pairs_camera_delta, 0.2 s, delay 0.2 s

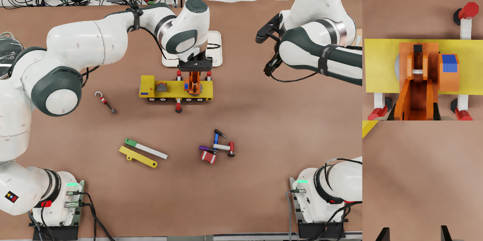R 343 -193 891, 1 34 94, 71 -66 23, 57. L 61 -211 1040, 3 39 92, -100 1 3, 37. Camera 1033, -1 -35 -94

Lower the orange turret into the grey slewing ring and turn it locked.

R: position x=+0 y=+0 z=+0 | L: position x=+0 y=+4 z=+13 rotation rx=+0.6 ry=-0.3 rz=+0.2 grip=-37
